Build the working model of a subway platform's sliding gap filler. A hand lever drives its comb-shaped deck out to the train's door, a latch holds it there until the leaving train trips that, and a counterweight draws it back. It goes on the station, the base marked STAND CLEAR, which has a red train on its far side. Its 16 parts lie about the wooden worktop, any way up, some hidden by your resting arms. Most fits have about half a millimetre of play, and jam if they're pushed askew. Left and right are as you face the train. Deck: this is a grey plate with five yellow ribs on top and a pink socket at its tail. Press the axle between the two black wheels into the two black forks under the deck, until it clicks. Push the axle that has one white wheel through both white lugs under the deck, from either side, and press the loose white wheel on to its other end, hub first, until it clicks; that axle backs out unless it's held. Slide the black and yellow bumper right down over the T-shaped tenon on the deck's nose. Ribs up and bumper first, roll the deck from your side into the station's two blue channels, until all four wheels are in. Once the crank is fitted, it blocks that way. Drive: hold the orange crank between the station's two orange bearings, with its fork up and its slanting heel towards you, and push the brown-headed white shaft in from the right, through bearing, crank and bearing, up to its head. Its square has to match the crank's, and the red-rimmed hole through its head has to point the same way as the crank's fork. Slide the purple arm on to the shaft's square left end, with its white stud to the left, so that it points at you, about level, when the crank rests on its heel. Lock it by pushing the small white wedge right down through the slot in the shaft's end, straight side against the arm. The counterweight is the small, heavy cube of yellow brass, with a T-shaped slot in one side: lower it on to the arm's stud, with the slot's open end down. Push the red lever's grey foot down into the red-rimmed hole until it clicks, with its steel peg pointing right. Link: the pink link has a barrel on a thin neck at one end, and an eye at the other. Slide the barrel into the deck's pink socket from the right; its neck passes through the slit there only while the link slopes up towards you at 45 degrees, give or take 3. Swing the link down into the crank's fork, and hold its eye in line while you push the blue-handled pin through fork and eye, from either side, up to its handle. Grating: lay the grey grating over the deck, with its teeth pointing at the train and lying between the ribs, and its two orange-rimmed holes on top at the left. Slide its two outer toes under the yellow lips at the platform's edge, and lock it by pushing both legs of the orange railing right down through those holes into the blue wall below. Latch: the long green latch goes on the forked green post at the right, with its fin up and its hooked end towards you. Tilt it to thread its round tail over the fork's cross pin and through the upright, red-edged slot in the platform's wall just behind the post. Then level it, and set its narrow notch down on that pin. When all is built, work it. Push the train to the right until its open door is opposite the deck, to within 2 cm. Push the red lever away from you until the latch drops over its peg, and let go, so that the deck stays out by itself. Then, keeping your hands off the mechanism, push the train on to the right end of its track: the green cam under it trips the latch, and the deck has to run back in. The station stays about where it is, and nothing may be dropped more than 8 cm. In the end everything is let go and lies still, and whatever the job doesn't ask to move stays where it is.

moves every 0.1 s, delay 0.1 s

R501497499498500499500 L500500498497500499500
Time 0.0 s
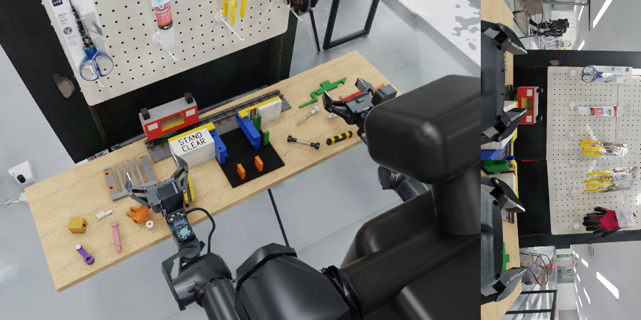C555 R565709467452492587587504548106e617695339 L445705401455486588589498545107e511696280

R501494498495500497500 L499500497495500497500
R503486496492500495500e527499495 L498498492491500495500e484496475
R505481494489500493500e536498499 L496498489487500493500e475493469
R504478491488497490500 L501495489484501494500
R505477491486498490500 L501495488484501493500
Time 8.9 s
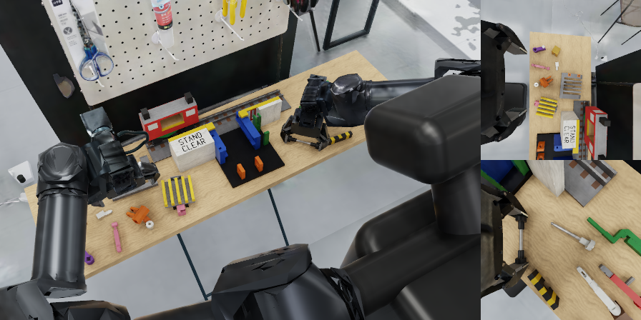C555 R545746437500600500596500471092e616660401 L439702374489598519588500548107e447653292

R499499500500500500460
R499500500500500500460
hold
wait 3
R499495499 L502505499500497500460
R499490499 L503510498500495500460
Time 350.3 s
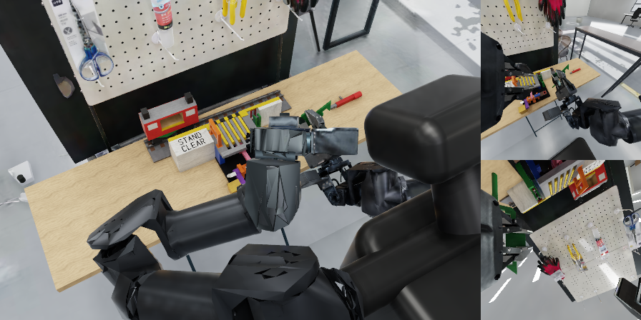C555 R538700428457466584553416493029e638685370 L525675393516575564499565424022e459662315

R480490477517496494490e485505498
R480491479517497494490e484505498
R480493479516497494490
R478492479517497494490
R478491480518497494490
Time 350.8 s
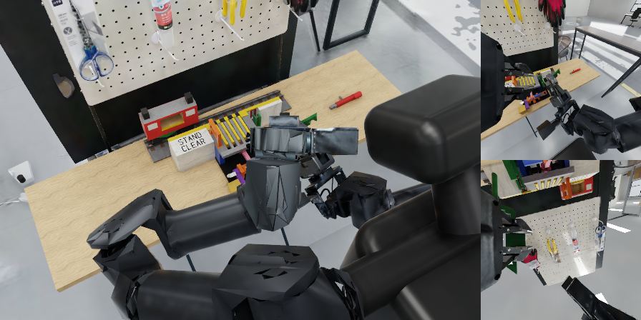C555 R529695417447447567544416468029e630686370 L525674394516575564499565424022e459662315

R478491481517497494490
R481492485515497495490 Le499496503
R485494489511498497490 Le499495504
R488496492508499497490
R489496492507498497490
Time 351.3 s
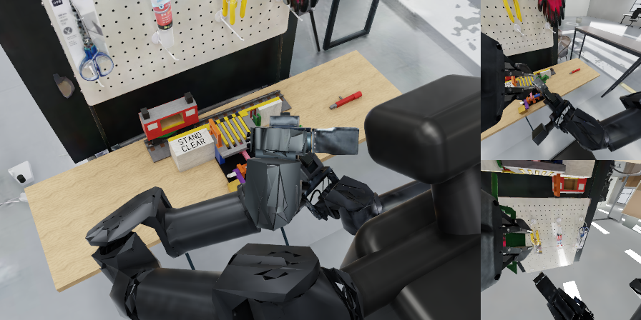C555 R520692409440437550538423449029e623686373 L525674394516575564499565424022e458661316

R490497494507498498490
R492497495506499498490
R493497495505499498490
R495498497503499499490
R495498497504500499490
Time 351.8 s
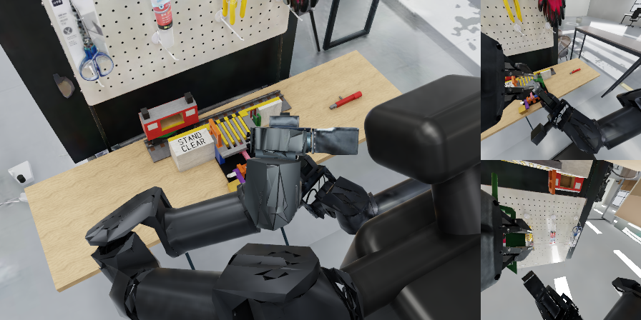C555 R517690406436435542536427443029e620685374 L525674394516575564499565424022e458660316

R493497495505500499490
R493498496504499499490
R496499498
hold
hold
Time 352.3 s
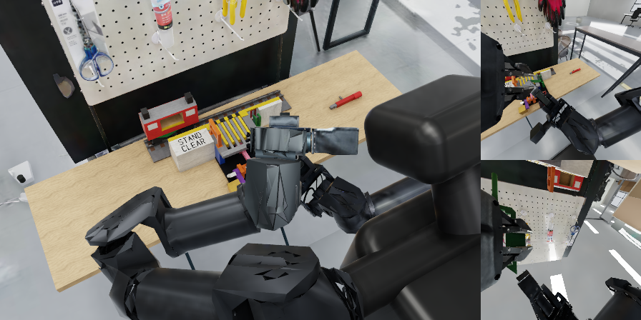C555 R515690405435434538536429439029e618685375 L525674394516575564499565424022e458660316

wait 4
L501505504
L502510508
L502509505
L502508504
L502509506
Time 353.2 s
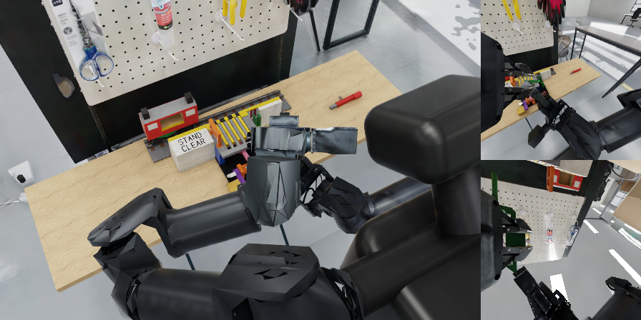C555 R514690405435434538536430439029e618685375 L525677396516575565499566425022e459661316

L502509506
L501507505
L501506504
L501506504
L502506505
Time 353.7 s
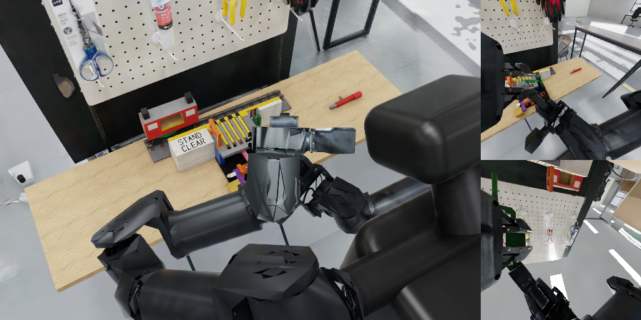C555 R514690405435434538536430439029e618685375 L526680398516575565499565424022e460663316

L502506504
L501503502
hold
hold
hold
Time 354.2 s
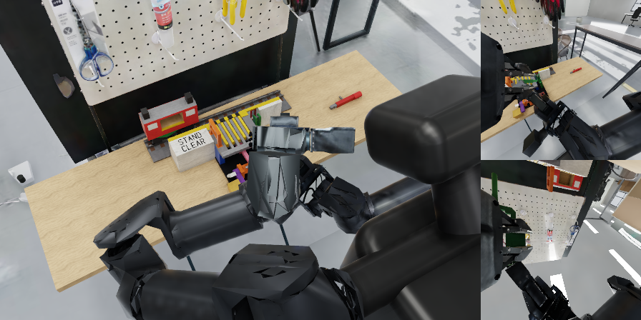C555 R514690405435434538536430439029e618685375 L526682400516575564499565424022e461664316

L501501500499500500477
L501501500499500500477
L500500500500500500488
L500500500500500500492
L500500500500500500492
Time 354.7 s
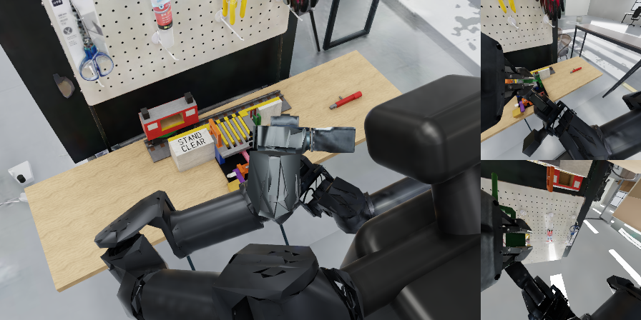C555 R514690405435434538536430439029e618685375 L526682400516575564499565424008e461664316

L500500500500500500492
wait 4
R500499500500500500514
R500500500500500500508
R500500500500500500506
hold
hold
hold
R505505498
R510509495
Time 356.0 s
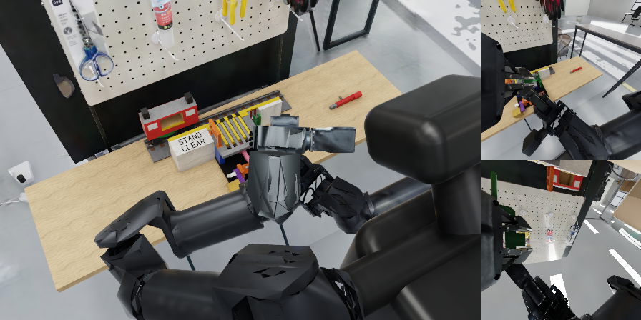C555 R515690404435434537536430439037e619685375 L526682400516575564499565424008e461664316

R518519497497501499500
R524525500494501498500 L500500501500501501492
R525526510488501496500 L501501503499504504492
R524523519484501495500 L500502505498506506492
R516512515491501497500 L499500504499504504492
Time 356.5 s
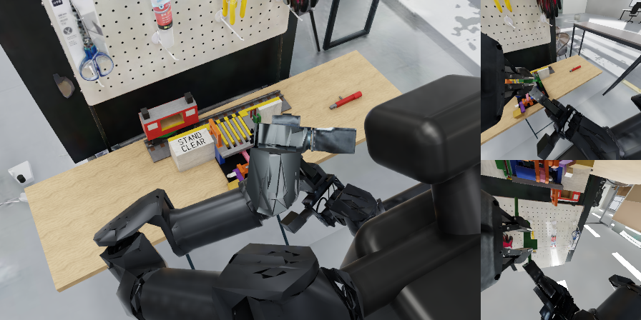C555 R523699405433441546533421448037e626686372 L527683400516577562494564423008e460663317

R514511518491501497500 L499500506498505507492
R514515526486501496500 L500502508497508510492
R514511522489502497500 L500500508498507508492
R512510523490502497500 L499501507498507508492
R511514528487501496500 L500502508497509510492
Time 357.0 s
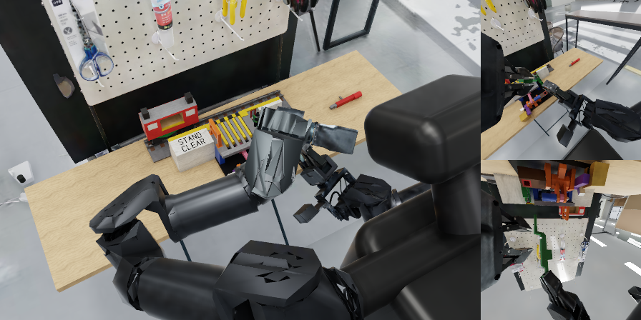C555 R530706415431456558528411465037e634683375 L527684403513581557476559422008e459658321

R511511528489501496500 L500501508498507509492
R510509529490501497500 L500500508498507508492
R509511532488501497500 L500501507497508509492
R509510533489502497500 L499500508498508509492
R507509533490502497500e507493505 L500501508498508509492
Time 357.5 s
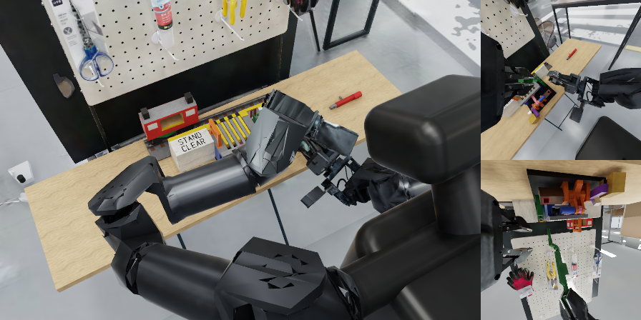C555 R534714429430475567522403487037e639679379 L527685406507585551456549425008e459652326

R506510535489501497500 L500501508497507509492
R508511537489502497500 L500501508497508509492
R506505524494501498500 L500500505499505505492
R503504524494501498500 L499500505499504505492
R503510531491501497500 L500501506498506507492
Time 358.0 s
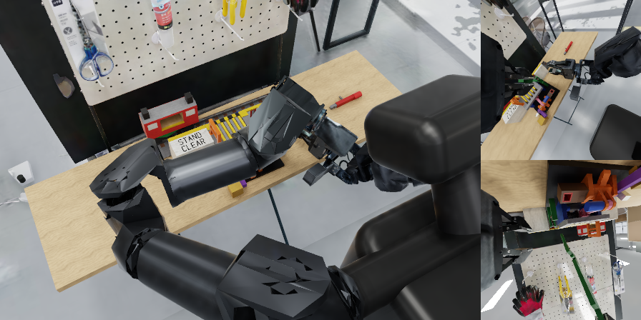C555 R536719444430491571517402504037e641675382 L527686409502588547442539429008e460648331

R504508539491501497500 L500501508497507509492
R504504528494501498500 L500500505498505506492
R503503528495502498500 L500500505499505506492
R501508532491501497500 L500501506498507507492
R500507538491501497500 L500501507497508508492
